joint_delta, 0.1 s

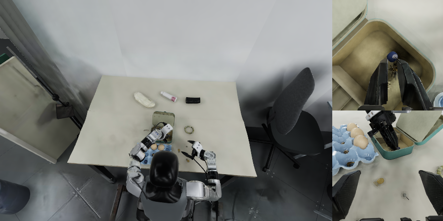R joints -16 -39 0 -3 23 15 62, 290 -119 73, 45 84 -31, 88 -47 0, 82. L joints -75 24 -42 33 -33 58 -23, 385 3 22, 37 -45 -81, -76 -65 1, 12. Camera -145 -5 1119, 56 3 -83, 7 -100 1

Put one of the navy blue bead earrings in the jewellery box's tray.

L497499500499500501501496
